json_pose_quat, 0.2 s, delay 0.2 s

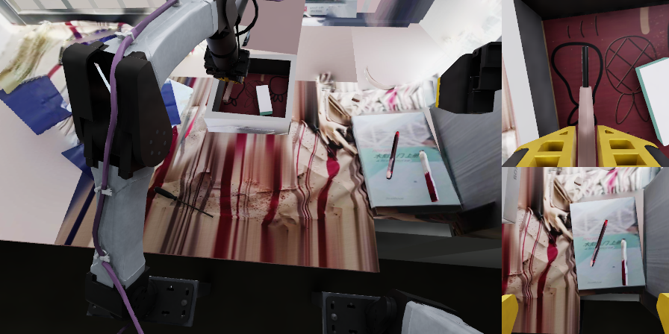R 280 -270 319, 48 2 -88, 3 -100 -1, 93. L 514 100 90, 28 -1 -96, -16 -99 -4, 10. Camera 54 -5 571, 41 7 -91, 8 -100 -4
{"right": {"position": [0.280, -0.270, 0.319], "rotation": [0.008, -0.969, -0.013, -0.246], "gripper": 0.093}, "left": {"position": [0.514, 0.100, 0.090], "rotation": [0.007, -0.987, 0.080, -0.140], "gripper": 0.010}}

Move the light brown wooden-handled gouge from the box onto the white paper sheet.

{"left": {"position": [0.514, 0.095, 0.113], "rotation": [-0.013, -0.985, 0.072, -0.155], "gripper": 0.000}}
